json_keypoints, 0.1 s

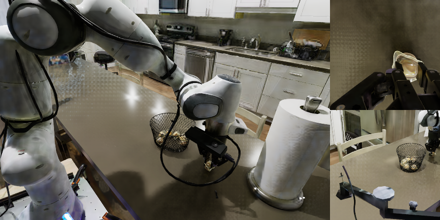R 467 -301 20, -1 1 -100, 1 100 1, 23. Camera -2 -529 525, 61 63 -48, 72 -69 3
{"arm": {"points": [468.3, -302.5, 139.7, 467.0, -322.6, 19.5, 467.5, -280.0, 19.9]}}

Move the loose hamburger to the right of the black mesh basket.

{"arm": {"points": [464.0, -301.9, 138.4, 464.2, -311.4, 18.4, 464.4, -291.4, 18.5]}}
